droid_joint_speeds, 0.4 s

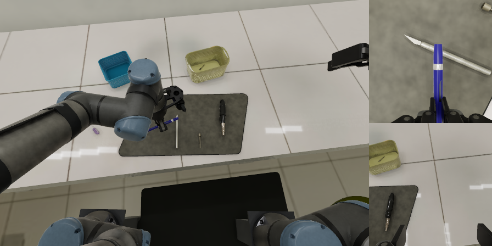R joints -73 -54 -112 -78 82 15, 371 -361 418, 46 0 -89, 1 -100 0, 87. L joints -99 -91 -129 -51 90 55, 383 103 78, 1 0 -100, -90 -43 0, 10. Camera 74 -1 748, 43 1 -90, 1 -100 -1

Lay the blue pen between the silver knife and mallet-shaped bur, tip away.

[0.00, 0.00, 0.00, 0.00, 0.00, 0.00, 0.00, -0.17, -0.10, 0.10, 0.01, 0.00, 1.38, 1.00]
